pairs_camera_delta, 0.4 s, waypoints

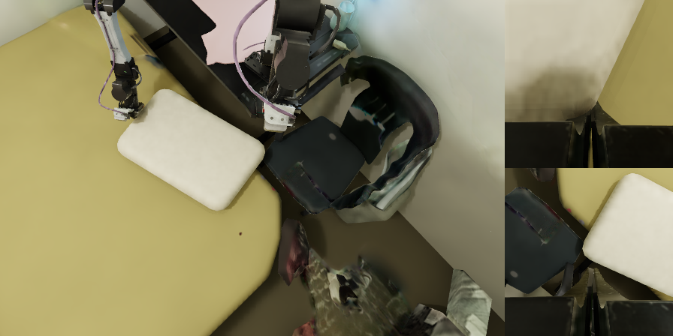R 51 -114 600, -11 75 65, -99 -11 -5, 0. L -550 -231 1132, -16 80 58, -99 -13 -10, 0. Camera 1111, 8 -26 -96

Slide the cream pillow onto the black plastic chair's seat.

R: position x=+0 y=+0 z=+0 | L: position x=+25 y=+24 z=-17 rotation rx=-5.2 ry=+0.6 rz=-4.6
